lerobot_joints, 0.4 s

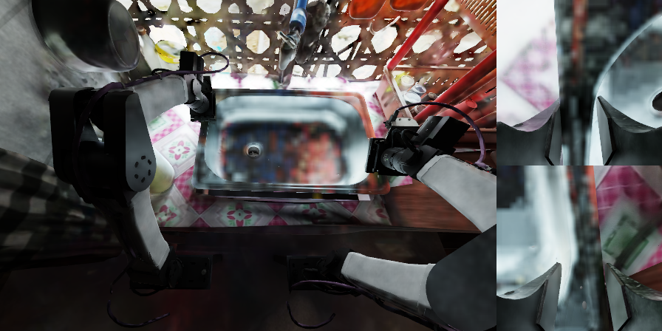R joints -33 87 47 -12 -5 -25, 300 -403 58, 57 -26 -78, -17 -97 19, 48. L joints -6 122 91 -29 0 -5, 489 155 41, 50 -6 -87, -2 -100 5, 33. Camera 56 7 558, 43 0 -90, 1 -100 1
{"right_j1.pos": -33.2, "right_j2.pos": 86.5, "right_j3.pos": 46.8, "right_j4.pos": -11.9, "right_j5.pos": -5.1, "right_j6.pos": -24.7, "right_grip.pos": 55, "left_j1.pos": -6.0, "left_j2.pos": 121.8, "left_j3.pos": 91.2, "left_j4.pos": -29.4, "left_j5.pos": 0.4, "left_j6.pos": -5.4, "left_grip.pos": 38}

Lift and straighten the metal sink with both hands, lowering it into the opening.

{"right_j1.pos": -34.9, "right_j2.pos": 93.6, "right_j3.pos": 44.3, "right_j4.pos": -4.3, "right_j5.pos": -6.7, "right_j6.pos": -25.8, "right_grip.pos": 8, "left_j1.pos": -7.4, "left_j2.pos": 125.4, "left_j3.pos": 89.0, "left_j4.pos": -24.8, "left_j5.pos": -1.1, "left_j6.pos": -6.2, "left_grip.pos": 0}
